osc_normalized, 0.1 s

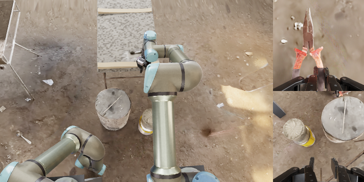R 722 -152 645, -29 9 -95, 60 79 -11, 37. L 299 345 78, 12 22 -97, 86 -50 -1, 14. Camera 83 -8 1866, 38 -6 -92, -7 -100 4

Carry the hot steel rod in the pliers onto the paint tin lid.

[0.000, 0.000, 0.000, 0.000, 0.000, 0.000, 0.15, 0.039, -0.033, 0.172, -0.016, -0.005, 0.031, 1.00]
